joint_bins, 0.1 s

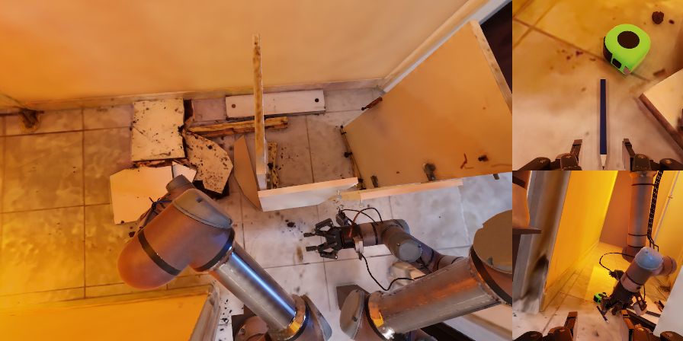R joints 52 -52 146 -112 -42 0, 279 1 273, -5 98 -21, 96 10 24, 45. L joints -52 -154 -97 -194 248 -78, 361 433 43, -17 33 -93, 89 46 0, 45. Camera 406 214 1241, 14 -6 -99, -9 -99 5

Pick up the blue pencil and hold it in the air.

128 128 128 128 128 128 132 129 127 129 129 128 129 132
